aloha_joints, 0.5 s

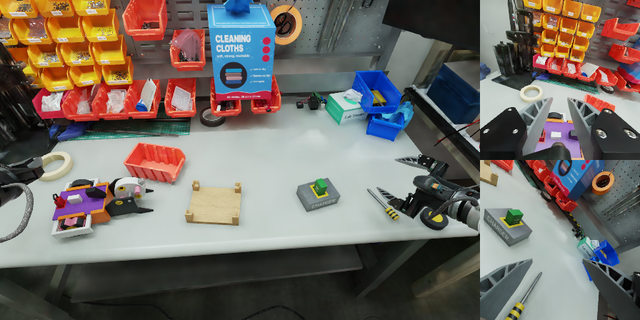R joints -95 -47 129 -102 -5 6 66, 492 -432 126, 86 30 -42, 51 -58 63, 84. L joints 82 -38 -117 -111 -83 59 23, 548 431 225, 92 -2 -39, 6 -98 18, 24. Camera 96 17 658, 68 -8 -73, -12 -99 0
[1.435, -0.655, -2.038, -1.941, -1.446, 1.032, 0.405, 0.28, -1.656, -0.820, 2.258, -1.784, -0.079, 0.112, 1.154, 1.00]

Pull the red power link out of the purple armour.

[1.566, -0.466, -1.996, -1.876, -1.537, 1.037, 0.434, 0.28, -1.656, -0.820, 2.258, -1.784, -0.079, 0.112, 1.154, 1.00]
